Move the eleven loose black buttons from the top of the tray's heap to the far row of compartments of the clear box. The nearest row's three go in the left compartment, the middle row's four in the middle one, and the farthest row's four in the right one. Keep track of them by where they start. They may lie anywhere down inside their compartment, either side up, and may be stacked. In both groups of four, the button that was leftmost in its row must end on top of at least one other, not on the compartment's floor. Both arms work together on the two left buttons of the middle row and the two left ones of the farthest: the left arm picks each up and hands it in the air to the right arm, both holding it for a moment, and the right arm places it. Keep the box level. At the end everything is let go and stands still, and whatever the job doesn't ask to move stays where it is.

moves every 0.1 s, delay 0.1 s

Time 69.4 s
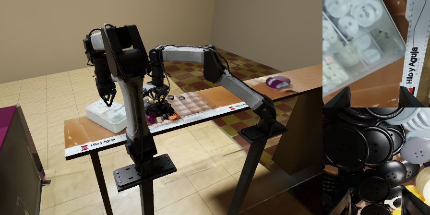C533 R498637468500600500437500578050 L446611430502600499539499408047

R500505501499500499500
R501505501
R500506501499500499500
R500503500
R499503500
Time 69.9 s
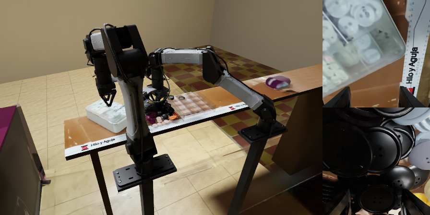C533 R498639468502600500437502578050 L446611430502600499539499408047

R498503501
R498503501
R498503500
R498503500
R499503500
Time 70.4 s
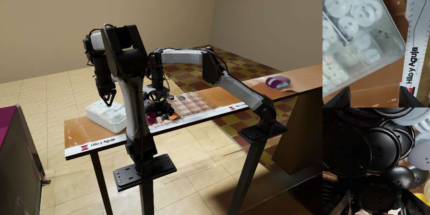C533 R498639468502600499437502578050 L446611430502600499539499408047

R500503500
R500503499
R500503499
R500503500
R500503500
R500503499
R501502499
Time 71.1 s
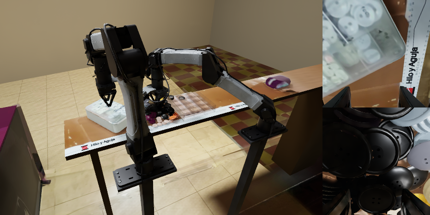C533 R498639468502600499437502578050 L446611430502600499539499408047

R501502499500500499479
R501502499500500499479
R502502498499500499489
R502502499499501499494
R502502498499500499494
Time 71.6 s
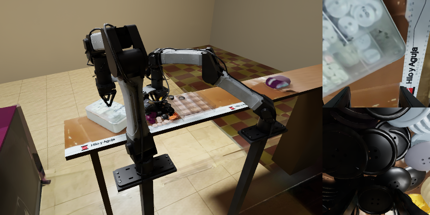C533 R497639468502600500437501578035 L446611430502600499539499408047

R501502499499500499494
R500494499500500501504
R498486500501500503500
R496469501502500507500
R495453501503500510500
R507450509504502510500
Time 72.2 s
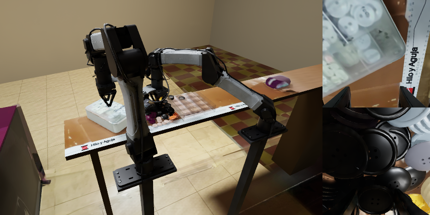C533 R497639468502600499437501578035 L446611430502600499539499408047

R519447519505504509500
R527444529506506510500
R519448528506505510500
R521455528506505509500
R524462527506504508500
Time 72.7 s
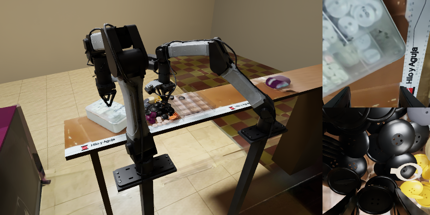C533 R507634474500600499442501581035 L446611430502600499539499408047

R530464529506504508500
R522462526507504508500
R523462527507504508500
R525464528507504508500
R531465531508504508500
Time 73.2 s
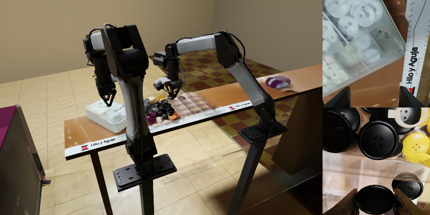C533 R519634482501600499447502585035 L446611430502600499539499408047

R523463528508503508500
R523464527508503507500
R524466527508503507500
R529468529508504507500
R524467527509504507500
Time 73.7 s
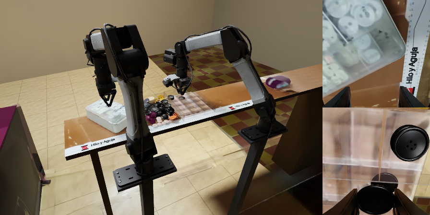C533 R531635491500600499452501588035 L446611430502600499539499408047

R519470523509503507500
R514473519509502507500
R513476518508502506500
R514477518508502505500
R513479517507502504500
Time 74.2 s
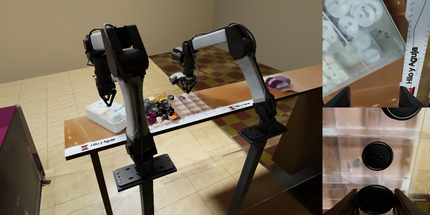C533 R536635497496600501455498589035 L446611430502600499539499408047

R513480515507502503500
R512482514507502503500
R512483514508502502500
R514484515507502501500
R515485515507503501500
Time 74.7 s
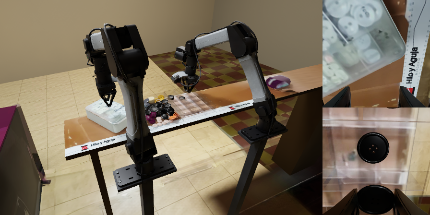C533 R538635498493600500456497590035 L446611430502600499539499408047

R514485514507503500500
R511483513507502500500
R504480511508501502500
R503479510508500502500
R503479509507501502500
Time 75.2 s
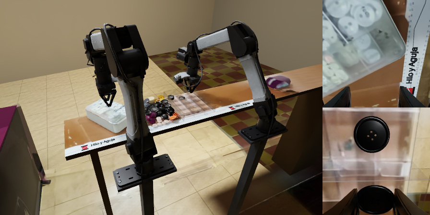C533 R541637500495600501457497590035 L446611430502600499539499408047

R502478509507501502500
R501478509507501503500
R500480508506501503500
R500485505504500502500
R500494502
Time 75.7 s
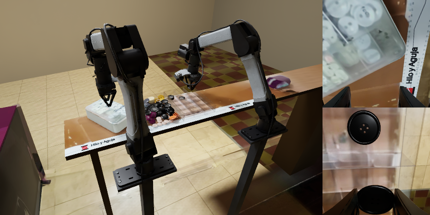C533 R542631502494600507458491590035 L446611430502600499539499408047

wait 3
R500511498498500498500
R500519496496500497500
R501526495495500496500
R501530494493500495500
R501532493493500494500
R501528494494500495500
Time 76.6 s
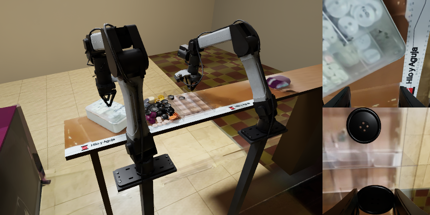C533 R542636502497600504457495590035 L446611430502600499539499408047

R500520495496500497500
R499517495496500497500
R500519494496500497500
R500521494495500496500
R501522494495500496500
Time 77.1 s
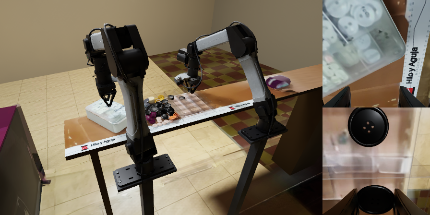C533 R543639501499600502457498590035 L446611430502600499539499408047

R500521494495500496500
R500517495496500497500
R499514495497500498500
R499512496497500498500
R499512496497500498500
